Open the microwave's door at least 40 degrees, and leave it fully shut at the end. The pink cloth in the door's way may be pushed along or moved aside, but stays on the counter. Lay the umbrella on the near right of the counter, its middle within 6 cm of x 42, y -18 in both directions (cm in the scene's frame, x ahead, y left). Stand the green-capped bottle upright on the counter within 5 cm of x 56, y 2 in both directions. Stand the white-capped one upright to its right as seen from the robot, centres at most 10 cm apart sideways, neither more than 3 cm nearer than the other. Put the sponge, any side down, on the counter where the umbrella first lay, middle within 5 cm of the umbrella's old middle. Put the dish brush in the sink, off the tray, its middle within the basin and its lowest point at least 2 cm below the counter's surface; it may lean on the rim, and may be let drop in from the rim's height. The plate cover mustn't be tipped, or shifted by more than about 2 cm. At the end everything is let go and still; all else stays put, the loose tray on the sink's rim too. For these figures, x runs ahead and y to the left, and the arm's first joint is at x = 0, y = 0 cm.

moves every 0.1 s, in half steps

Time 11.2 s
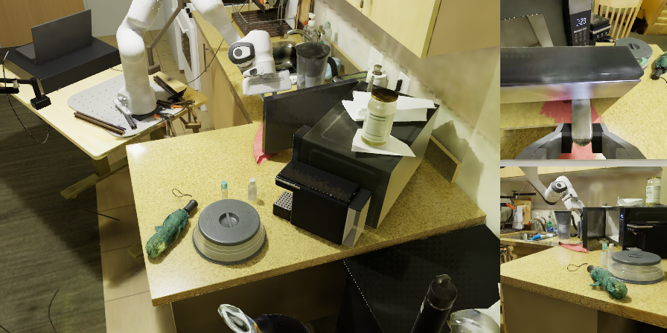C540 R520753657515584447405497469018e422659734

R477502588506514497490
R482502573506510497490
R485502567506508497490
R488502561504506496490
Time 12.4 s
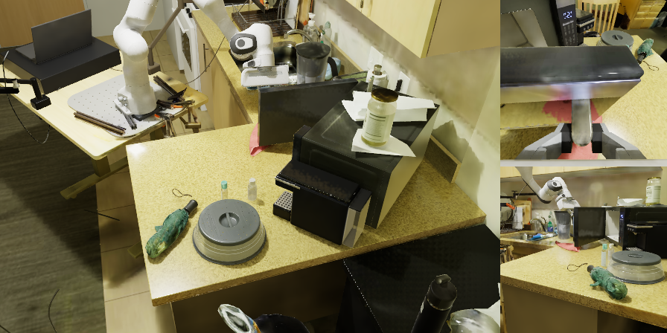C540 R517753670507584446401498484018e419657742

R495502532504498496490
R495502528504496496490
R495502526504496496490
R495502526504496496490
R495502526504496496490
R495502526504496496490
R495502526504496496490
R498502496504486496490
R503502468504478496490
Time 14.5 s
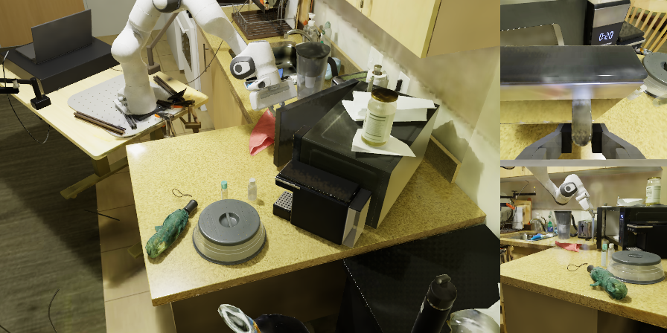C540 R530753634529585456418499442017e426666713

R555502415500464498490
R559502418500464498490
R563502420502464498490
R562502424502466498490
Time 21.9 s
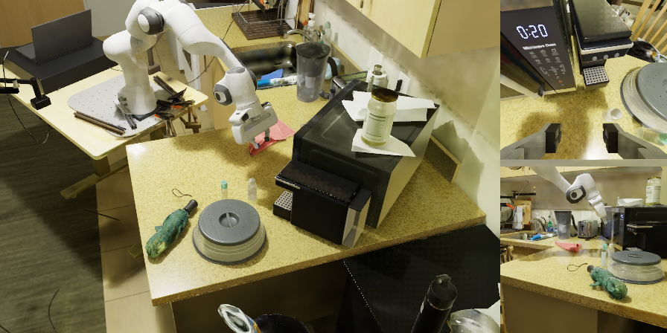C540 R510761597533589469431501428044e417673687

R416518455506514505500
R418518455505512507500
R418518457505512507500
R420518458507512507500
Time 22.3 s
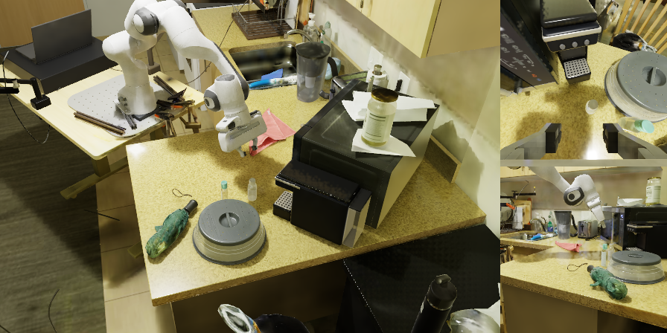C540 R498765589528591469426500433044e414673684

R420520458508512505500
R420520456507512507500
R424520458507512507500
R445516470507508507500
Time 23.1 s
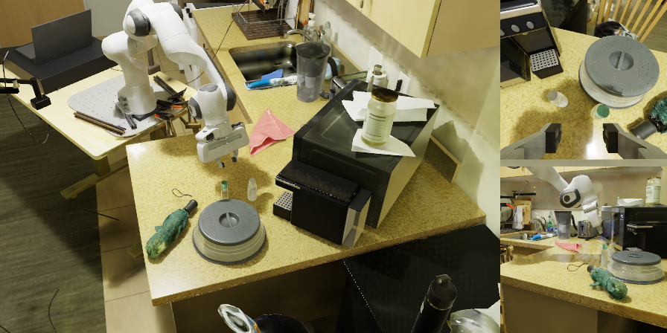C540 R480770579522593470419500441044e410673680

R476514481506504505500
R482512484506502505500
R485510486506502503500
R488510485506502503500
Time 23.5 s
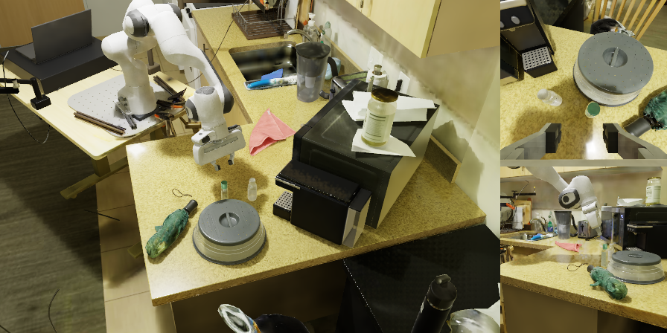C540 R476771577521593470418500443044e409673679

R488508485506502503500
R486510484506502505500
R490508485
R493506487
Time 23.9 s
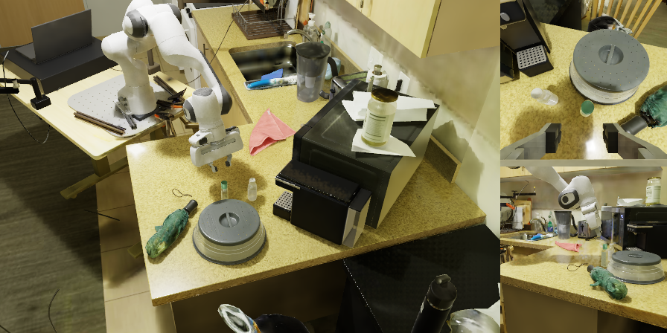C540 R474772576520593470417500444044e408673678

R499506488
R503504490
R503504490
R503504490
R503504490
R503504490
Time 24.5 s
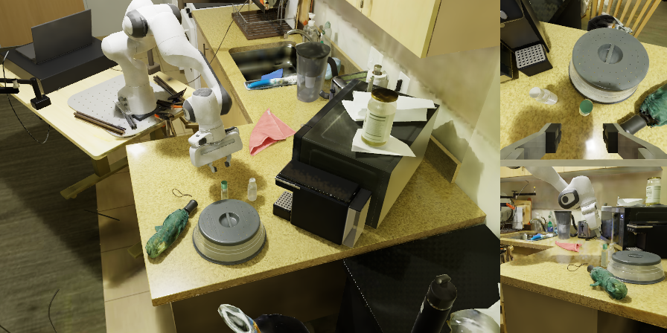C540 R473772576519594471417500444044e408674678

R503502488
R503502490
R503502492
R502502496
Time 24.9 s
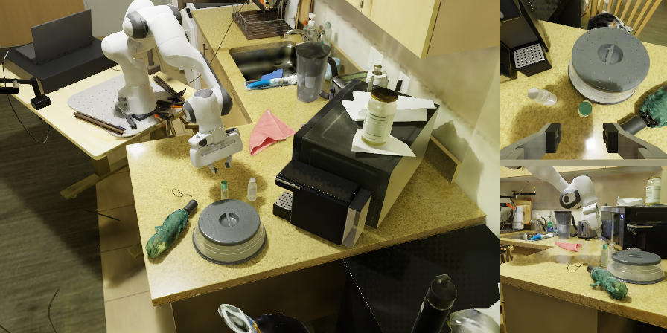C540 R474773575519594472417500444044e409675677

hold
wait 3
R505526488
R508546483
R508552481
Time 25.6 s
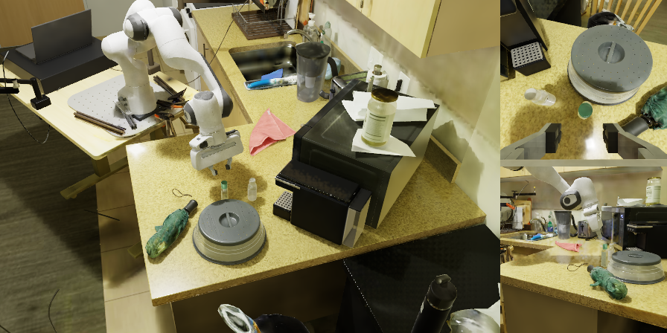C540 R474776574518594472417500444044e409677676

R510556479
R512550477
R512542477
R512534479
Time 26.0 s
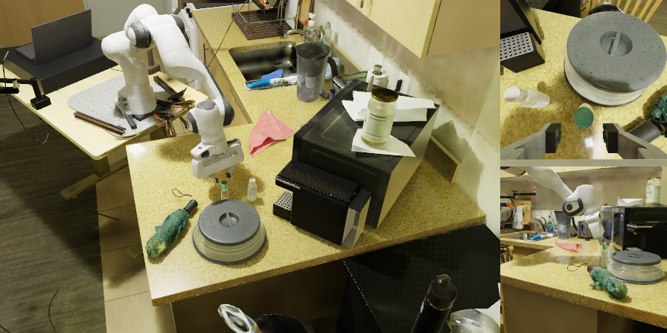C540 R474783572517595473417499444044e411683673

R512526483
R512520485496502496500
R509516487496502496500
R509516487496502496500
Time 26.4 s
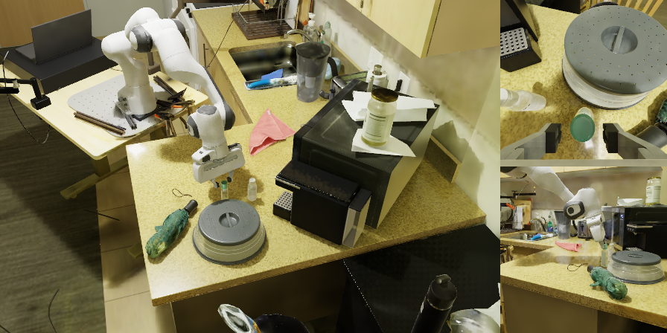C540 R475787570517595473417499444044e412686672

R509516487496502496500
R509516489496502496500
R507512491496502496500
R507506493496502496500
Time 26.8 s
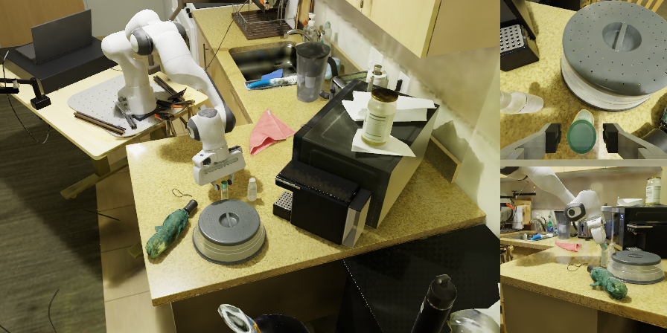C540 R475789570517595473417499444044e413688671

R507502493497502494500
R507498495497502494500
R504500496
R504500498
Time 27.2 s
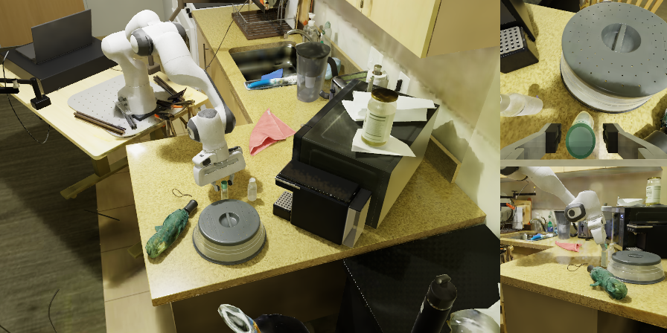C540 R476789569518595473417499444044e413689671

R504500498
R504500498
R504500498
R504500498
R506500501
R504500500
hold
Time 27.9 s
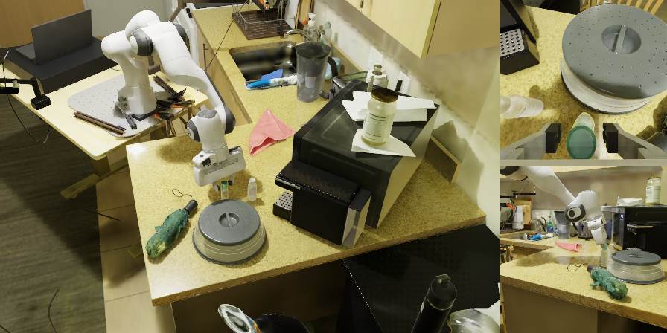C540 R476789569519594472417500444044e412689670

hold
hold
R500500502500500500495
R500502502500500500495
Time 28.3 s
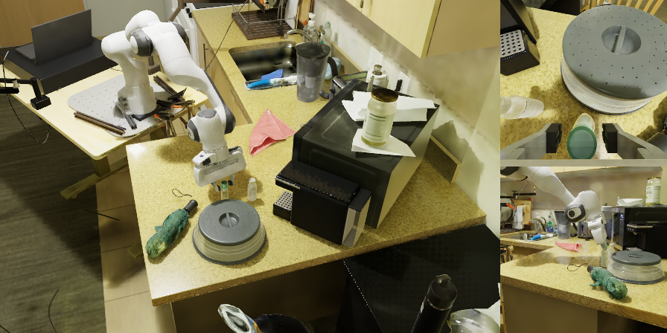C540 R476789569519594472417500444038e412689670

R500502502500500500495
R500500502500500500495
R500500502500500500495
R500500502500500500495
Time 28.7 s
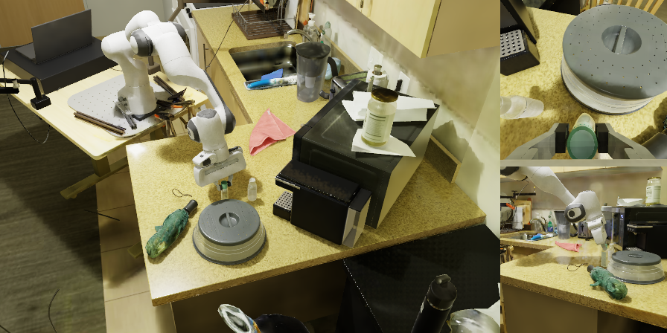C540 R476789569519594472417500444029e412689670

R500500502500500500495
R500500502500500500495
R500500502500500500495
R500500502500500500495
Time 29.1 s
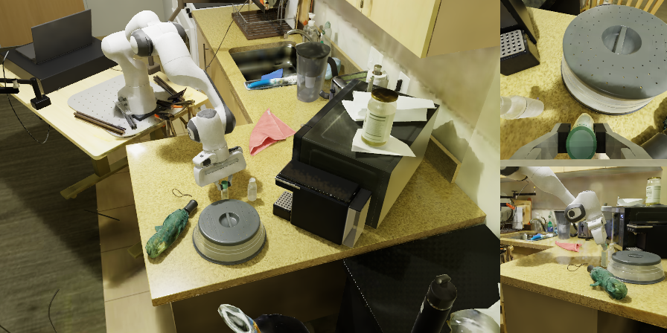C540 R476789569519594472417500444023e412689670

R500500502500500500495
R490476517500500500508
R483452532
R482442558500496502500
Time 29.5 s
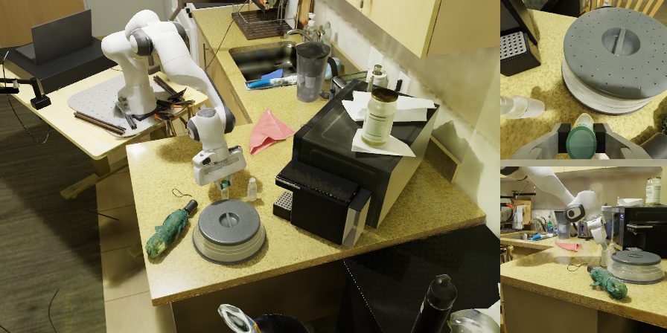C540 R476788569520594471417500444023e412687671

R481436585502494502500
R485446607502490502500
R487460621502488504500
R489472628502486504500
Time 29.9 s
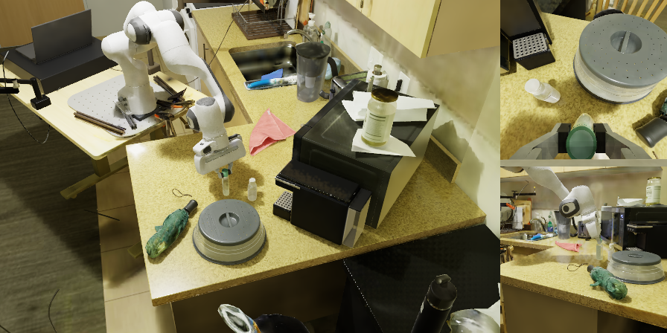C540 R477782580522593472419501441023e411678676

R487480627502486504500
R487482625502486504500
R485480623500486504500
R485480621500486504500
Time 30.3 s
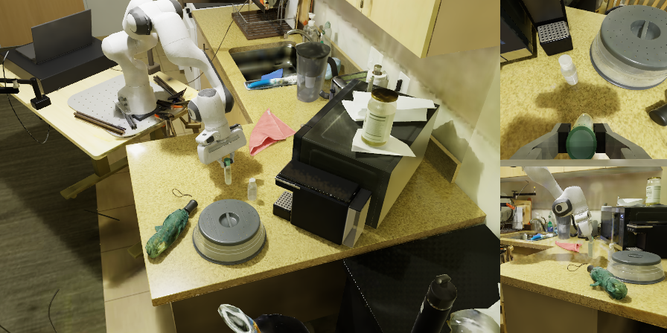C540 R479782596524594474423502436023e410670682

R485478621500486504500
R486478619500486504500
R486478619500486504500
R486478617500484504500
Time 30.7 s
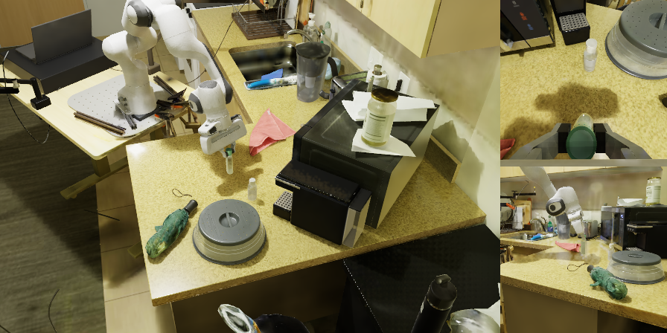C540 R480782611525594476427502432023e409664688

R488480617500484504500
R488480615498484504500
R486480615498486504500
R486484611498486504500
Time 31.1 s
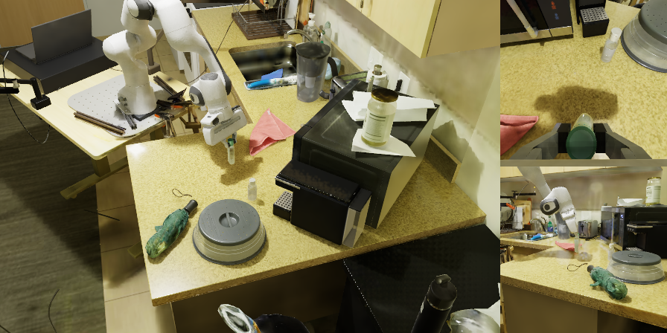C540 R481781626527594477432502427023e408660694

R485488603498488504500
R485490583498490504500
R484504559500494504500
R482514536
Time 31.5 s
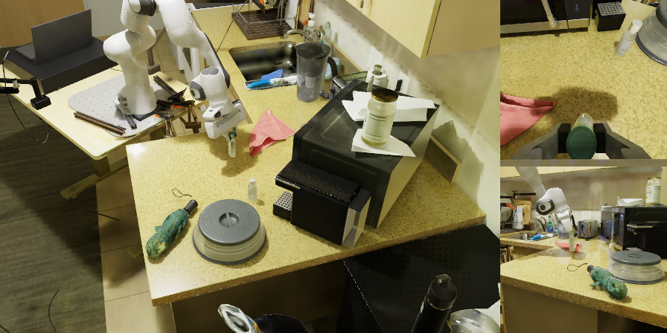C540 R481782637527594479436501423023e408657698

R483520524
R486522519
R492522515
R495522514
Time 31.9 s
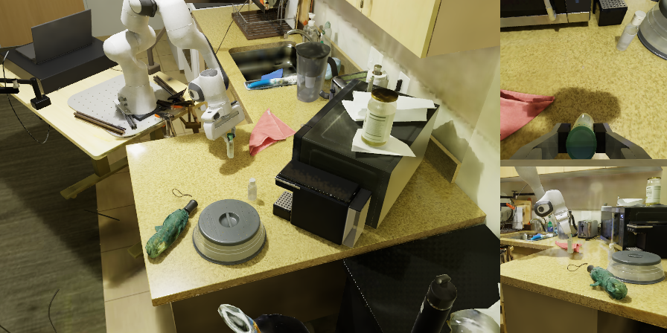C540 R480785638527594479436501423023e409658698

R497520510
R499520510
R499520508
R501518508
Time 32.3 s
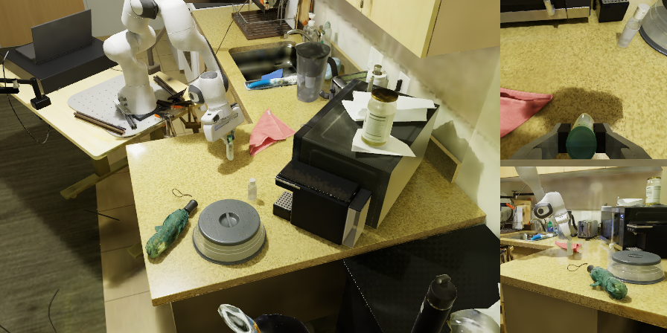C540 R479788639527594479436500423023e410659697

R501514506
R501508506
R504504504
R504500504
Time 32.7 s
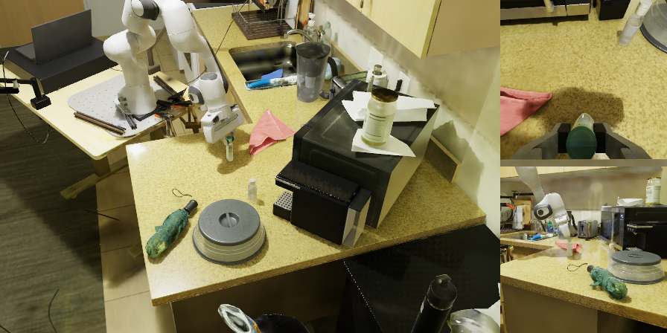C540 R479789639526594479436500423023e411660697

R504500504
R504500504
R504500504
R504500504
R504500504
R502500502
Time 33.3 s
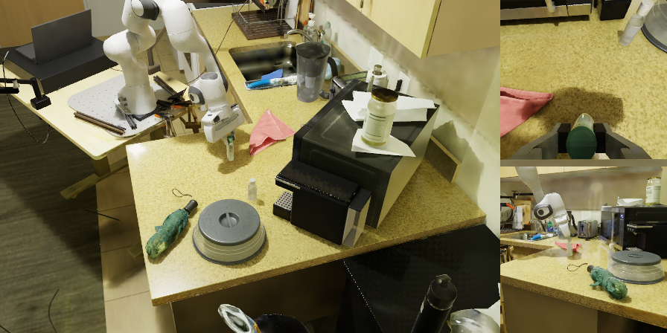C540 R479789639527594479436500423023e411660697

hold
hold
hold
R498500500498500500525
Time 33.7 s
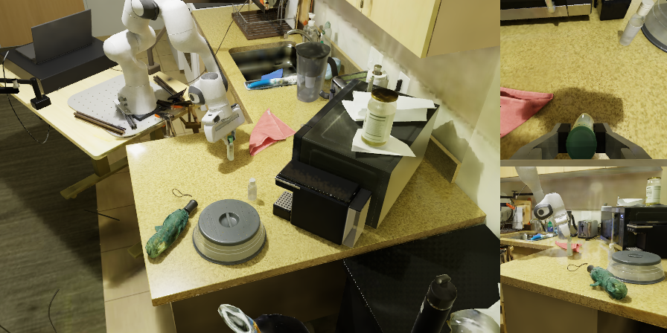C540 R480789640527594479436500423028e411660697

R498500498498500500525
R498502500500500500516
hold
R496502500
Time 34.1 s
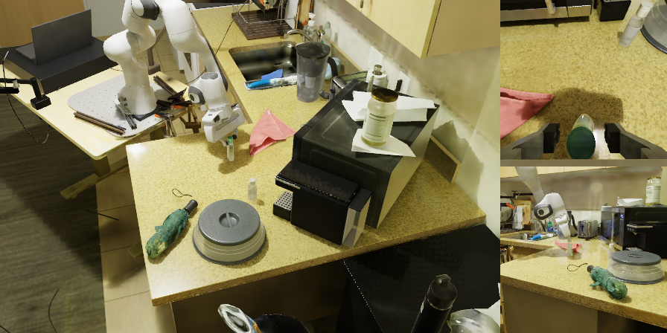C540 R480789639527594478436500423047e411660697

R496502500
R496502500
R496502500
R494464499
R492426499
R498412476500502502500
R505408454502504502500
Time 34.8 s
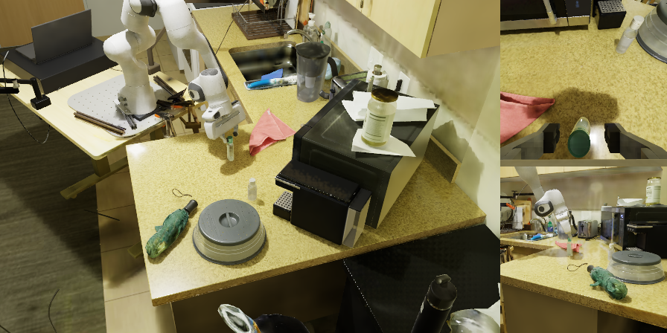C540 R481782637528593477436500423047e409658698

R511434435502506504500
R520462422504506504500
R525488414504506504500
R530502407504506502500
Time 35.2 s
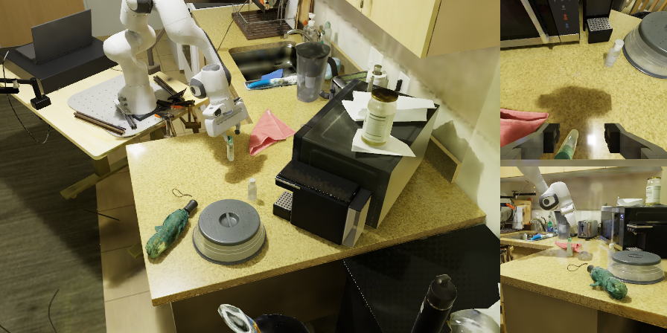C540 R483774626526593476433500426047e407657698

R534512403504506502500
R539516399504506502500
R541516400504506502500
R543514398504506502500
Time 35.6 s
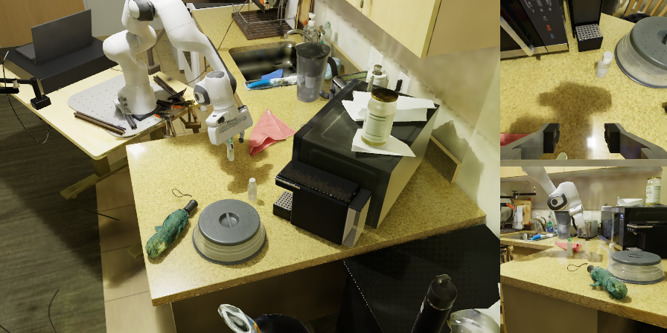C540 R487775613525593475430500429047e410663692

R543512398504506502500
R545510398504506502500
R545508400504506500500
R542508406504506500500
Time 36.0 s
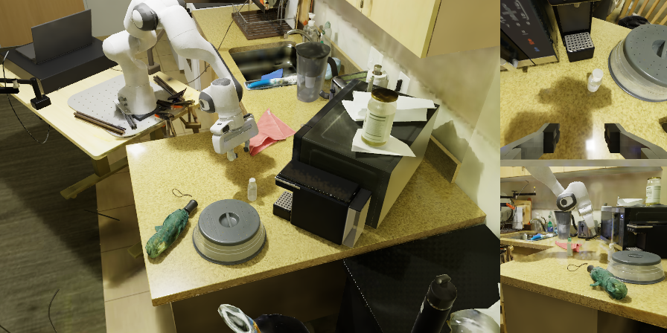C540 R492775599524594474428499431047e414670686

R536508425504504500500
R531508435504504500500
R528508447504504500500
R525506452504504500500
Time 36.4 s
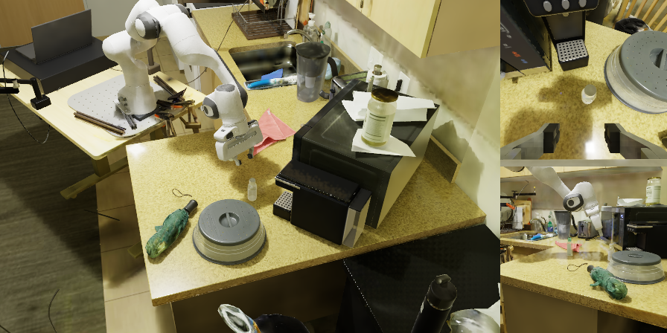C540 R495776590523593473426498432047e416677682

R520504458504504500500
R518502464
R515502469
R512500477
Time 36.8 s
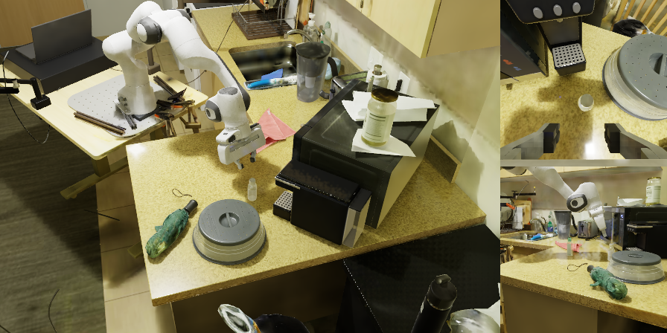C540 R497777586523593472426498433047e418681680

R510500479
R510500479506502499500
R510500477506502499500
R508500479506502499500
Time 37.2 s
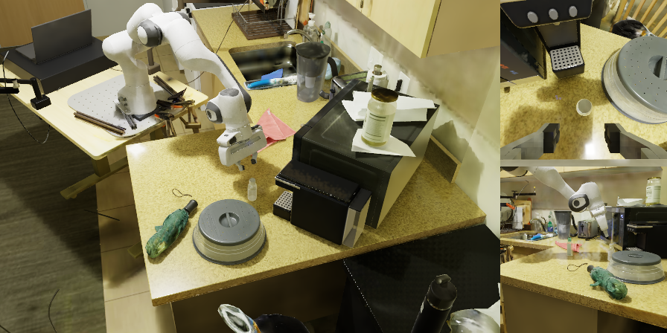C540 R498777584522593472425498433047e418683679

R508500485
R507500491
R507500495
R506498497
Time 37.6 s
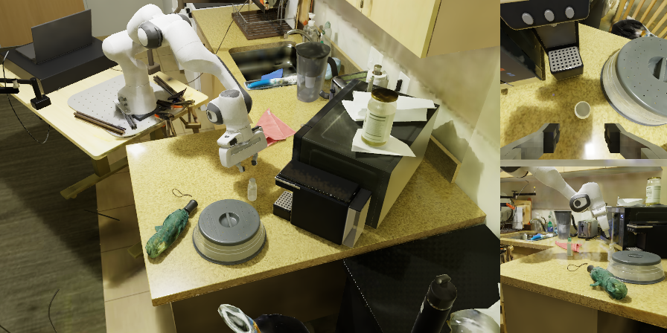C540 R498777582522594473425498434047e418684678

R504498498
R504498498
hold
R504500502
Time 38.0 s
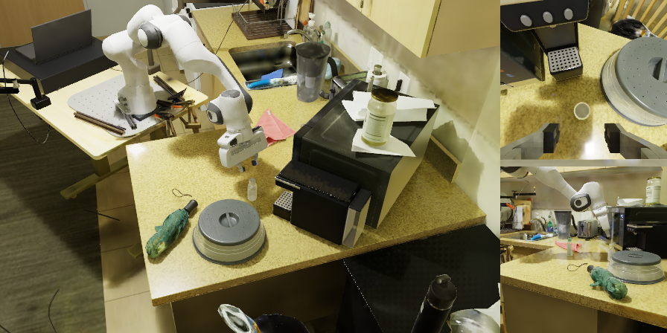C540 R499777582522594473425498434047e418684678

R504500502
R504500504
R504500504
R502500504
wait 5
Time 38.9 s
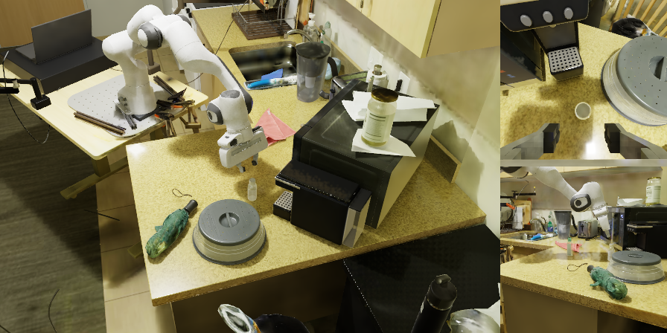C540 R499777582522594474425500434047e418685678

hold
hold
hold
R507524493
R511546487
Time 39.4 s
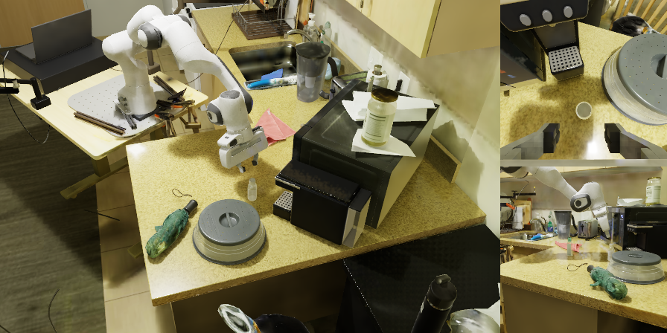C540 R499778582523594475424501435047e418685677

R512552483
R514558481
R514552479
R514544479
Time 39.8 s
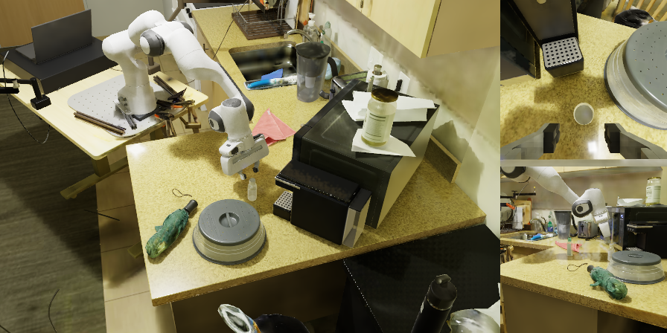C540 R500785581522595476424501435047e420691675

R514536481
R514530483
R514524485
R511522487
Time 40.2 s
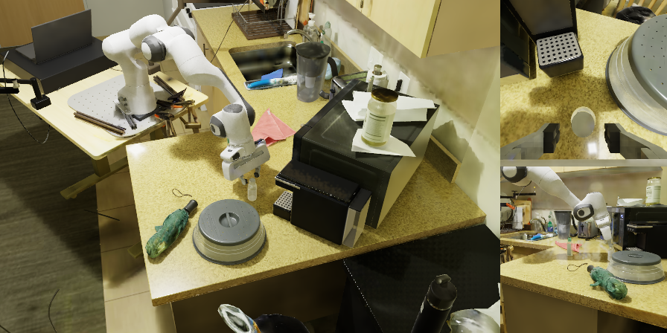C540 R501790579522594476424501435047e421696674

R511520487
R509520489
R509518489
R507512491
